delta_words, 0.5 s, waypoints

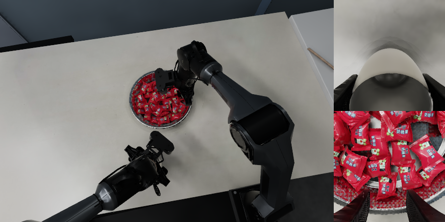R 48 695 306, -5 100 -1, -12 1 99, 41. L -60 713 49, 5 100 6, 77 0 -64, 70. Camera 760, -1 95 31, 100 1 0

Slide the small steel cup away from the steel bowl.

R right 3 down 4 away 2 tipaway 1 ccw 1 tipright 2 close 1 L right 1 down 2 near 1 tipaway 0 close 6
